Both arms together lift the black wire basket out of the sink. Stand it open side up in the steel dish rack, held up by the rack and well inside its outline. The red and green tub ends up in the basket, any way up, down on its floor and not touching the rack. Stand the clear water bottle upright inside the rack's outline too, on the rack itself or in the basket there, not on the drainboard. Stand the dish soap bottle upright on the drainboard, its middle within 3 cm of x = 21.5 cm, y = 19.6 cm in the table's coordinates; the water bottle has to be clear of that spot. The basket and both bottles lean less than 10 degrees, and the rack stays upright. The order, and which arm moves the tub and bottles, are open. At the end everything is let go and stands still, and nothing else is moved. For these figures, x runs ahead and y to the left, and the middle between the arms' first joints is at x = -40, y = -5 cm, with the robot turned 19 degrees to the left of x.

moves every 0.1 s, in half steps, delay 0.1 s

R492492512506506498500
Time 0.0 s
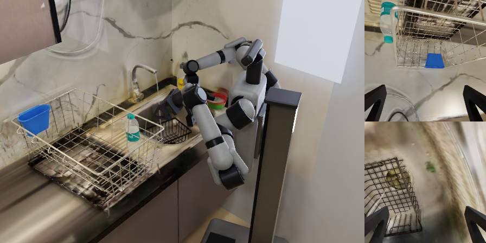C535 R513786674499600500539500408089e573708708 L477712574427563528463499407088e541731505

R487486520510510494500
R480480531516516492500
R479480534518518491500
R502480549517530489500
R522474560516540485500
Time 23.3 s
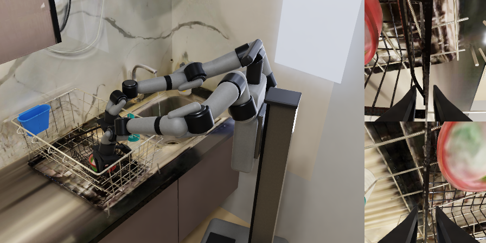C535 R423764596487599498424489436021e513703634 L422765543472595483562504421019e514685520

R495430509 L495426510
R496432512 L493422509
R484430530498490512500 L479444523503506503500
R470424544494478524500 L459458533503510501500
R456424563493474531500e503488568 L427474559504518499500
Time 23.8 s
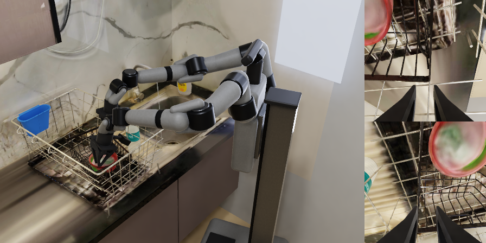C535 R421747597479598494432481429022e515696638 L418751545471594484560504420020e511684523

R454430570493474531500e500502566 L405486580506526498500
R476448576495480526500 L406494595507526495500e402572579
R498464587497486519500 L416494602506526493500e403574607
R514470596500496511500 L446484603507518491500
R523470596503504507500 L475474605508510488500
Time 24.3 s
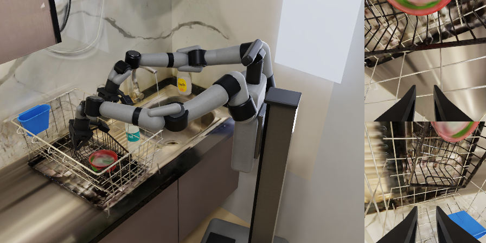C535 R417735612463592484451466420022e517695654 L397746560471595491546505411020e494693538

R541482600506510504500 L506440607510502494532
R553484608509514501500 L525408608512496497532
R564488623512522497500 L553410595505492507519
R569490632513526495500 L568420585499488513500
R579494624514526492540 L587444590492492518500
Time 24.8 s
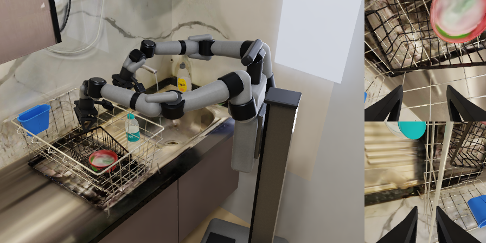C535 R430732634461592492445470422022e530692679 L403737583477597492549505413050e493688547

R580494621515528490540 L589454590490490523500
R582496616515528490527 L598468595487494527500
R580494617514528492507 L598474595485496527500
R582496616516530492500 L601484591481496527500
R582498616517530493500 L603488593478494526500
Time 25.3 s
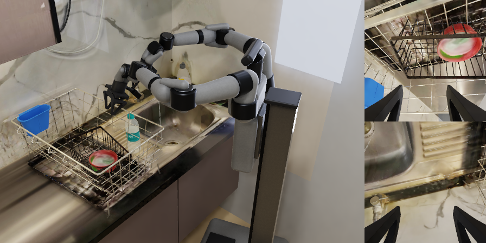C535 R451734661470595509427483434062e550685694 L426732604460589476557503418050e501677544

R582498614517530495500 L606498600478496526500
R582498616520532496500 L601504598478498526500
R580498615523532499500 L582516577480498521500
R576498612527532502500 L565522560485498517500e522460605
R568498607529530503500e564474494 L531522531492498512500
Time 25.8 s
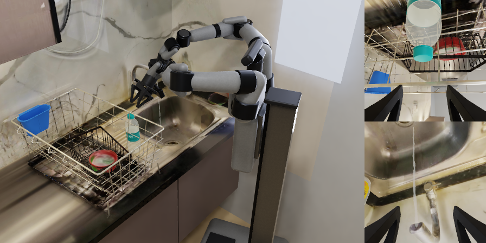C535 R472737687479593530412495454062e569678699 L449737623446572457561499421050e500672562

R560498599530530505500e555478491 L503520514495500510500
R556494603540530510500 L493512503
R559496610548532513500 L498506501e516482519
R562510613551534510500 L502496506e524472518
R561516616551534510500 L502488506
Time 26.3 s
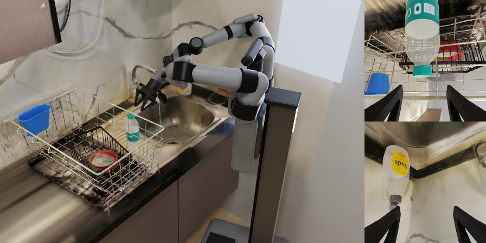C535 R489741714488577563402501480062e581675698 L451742625444568453562497422050e503670572

R545520603543528507500 L500488506
R534526596534522504500 L501494504
R519530574520514501500 L501494504e524476518
R507528551511506500500 L501496504e528472523
R496508527507502502500e485504500 L499492503
